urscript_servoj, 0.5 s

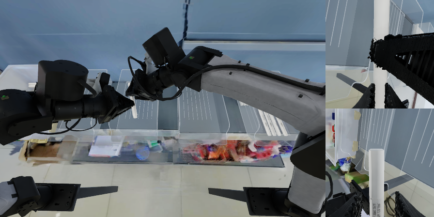R joints 51 124 113 -34 -26 54, 306 97 190, 5 77 -64, 15 -64 -75, 35. L joints -45 77 57 -20 8 -71, 264 99 197, 43 -64 -63, 17 -63 76, 12. Camera 46 -13 560, 49 2 -87, 2 -100 -1
servoj([0.8874, 2.1647, 1.9731, -0.5983, -0.4619, 0.9472]) # right
rq_move(159) # right
servoj([-0.7882, 1.3483, 1.0025, -0.3422, 0.1351, -1.2475]) # left
rq_move(223) # left

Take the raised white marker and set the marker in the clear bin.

servoj([0.8874, 2.1648, 1.9731, -0.5894, -0.4619, 0.9473]) # right
rq_move(167) # right
servoj([-0.7882, 1.3483, 1.0026, -0.3422, 0.1360, -1.2471]) # left
rq_move(243) # left
